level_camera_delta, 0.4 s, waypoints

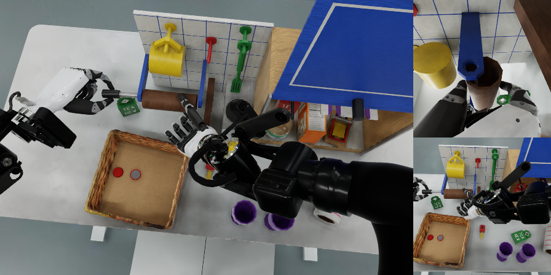R -49 633 300, -45 6 89, 0 100 -7, 43, tips -3 135 203, -2 180 211, -19 118 166, -41 124 160, -62 131 156. L -203 627 316, 79 59 18, 11 -42 90, 16, tips 13 123 200, 15 160 215, 27 115 170, 49 119 164, 70 124 158. Camera 757, 1 95 32, 100 -1 0

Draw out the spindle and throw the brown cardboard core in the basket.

R500500500500500500457i500500500m500500500 L444501509500498501484t500501500i500500500m500500500
